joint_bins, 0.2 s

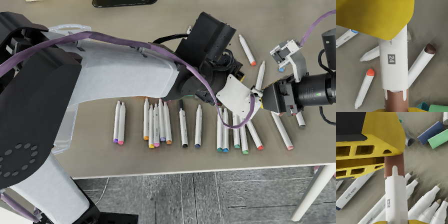R joints 32 89 42 3 -31 7, 280 -34 102, 26 76 -60, 69 -58 -43, 11. L joints -39 94 51 -2 9 90, 313 19 101, 44 -57 -70, -54 45 -71, 10. Camera -79 110 606, 52 8 -85, 8 -100 -4

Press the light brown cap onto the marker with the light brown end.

128 128 128 126 128 124 0 128 128 128 128 128 128 0
